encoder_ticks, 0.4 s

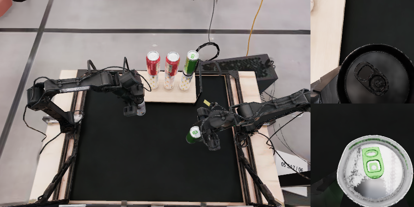R joints 13 58 44 -32 1 2, -63 -170 185, -14 68 -72, 98 20 -1, 53. L joints 18 90 74 -47 7 13, 92 90 182, 2 -48 -88, -100 -5 1, 57. Camera -291 3 1048, 40 1 -92, 1 -100 0
2199,2712,2545,1679,2055,2066,53,2248,3072,2891,1513,2129,2194,57

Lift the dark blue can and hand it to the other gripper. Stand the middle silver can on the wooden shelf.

2062,2954,2856,1618,2050,2060,37,2487,3148,3023,1431,2210,2361,41
